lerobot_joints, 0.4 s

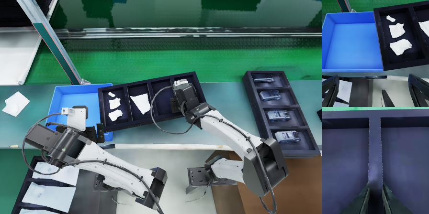R joints 30 71 45 -18 15 14, 325 -72 153, 74 13 -66, 17 -98 0, 16. L joints 66 43 63 -84 38 55, 148 285 257, 71 6 -70, 5 -100 -4, 98. Camera -127 36 859, 50 -3 -86, -5 -100 1
{"right_j1.pos": 30.0, "right_j2.pos": 70.7, "right_j3.pos": 44.8, "right_j4.pos": -17.6, "right_j5.pos": 14.6, "right_j6.pos": 13.6, "right_grip.pos": 17, "left_j1.pos": 66.0, "left_j2.pos": 43.4, "left_j3.pos": 63.5, "left_j4.pos": -83.7, "left_j5.pos": 38.3, "left_j6.pos": 54.5, "left_grip.pos": 100}

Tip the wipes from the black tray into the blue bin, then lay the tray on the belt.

{"right_j1.pos": 30.3, "right_j2.pos": 70.8, "right_j3.pos": 47.9, "right_j4.pos": -16.8, "right_j5.pos": 14.6, "right_j6.pos": 14.8, "right_grip.pos": 0, "left_j1.pos": 66.0, "left_j2.pos": 43.4, "left_j3.pos": 63.5, "left_j4.pos": -83.7, "left_j5.pos": 38.3, "left_j6.pos": 54.5, "left_grip.pos": 100}
